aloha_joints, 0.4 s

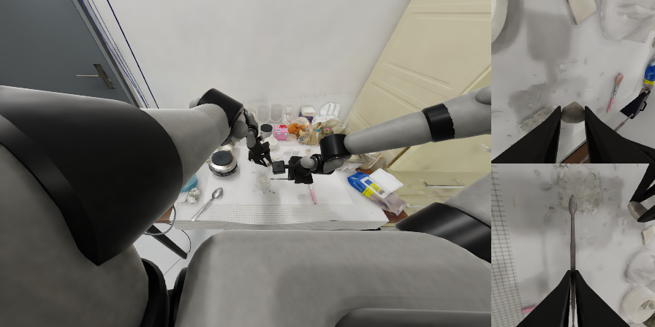R joints 38 148 59 -144 73 32 -10, 431 -124 82, 29 17 -94, 95 2 30, 5. L joints -62 -17 -11 -7 43 72 -17, 533 -46 61, -11 -58 -81, 0 -81 59, 27. Torso joints 548. Base. Camera 61 59 548, 69 0 -72, 1 -100 0
[-1.083, -0.290, -0.199, -0.126, 0.757, 1.256, -0.293, 0.30, 0.655, 2.574, 1.033, -2.506, 1.283, 0.564, -0.172, 0.06, 0.548, 0.000, 0.000, 0.000]

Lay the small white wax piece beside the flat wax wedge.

[-1.085, -0.333, -0.324, -0.196, 0.660, 1.194, -0.334, 0.18, 0.629, 2.597, 1.029, -2.525, 1.294, 0.550, -0.265, 0.00, 0.548, 0.000, 0.000, 0.000]
